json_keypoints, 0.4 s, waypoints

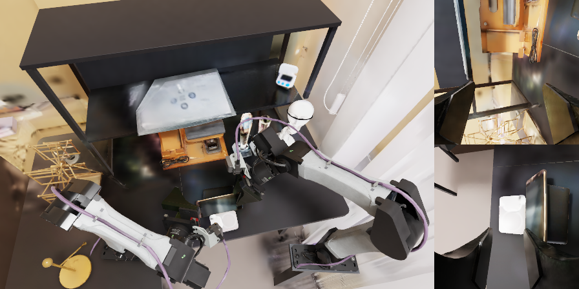R 137 -21 163, -34 77 -55, 94 26 -21, 39. L 103 148 188, 94 -21 -28, -30 -8 -95, 86. Camera -163 26 874, 57 3 -82, 4 -100 0
{"right": {"points": [177.1, -113.4, 228.5, 108.8, -29.2, 169.0, 164.8, -13.6, 156.6]}, "left": {"points": [-9.5, 172.6, 221.7, 87.2, 143.5, 138.0, 118.9, 152.1, 238.8]}}

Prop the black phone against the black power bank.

{"right": {"points": [173.7, -115.6, 229.6, 108.1, -31.9, 166.4, 165.1, -16.8, 155.6]}, "left": {"points": [-9.4, 172.7, 221.8, 87.2, 143.6, 137.6, 119.2, 152.2, 239.3]}}
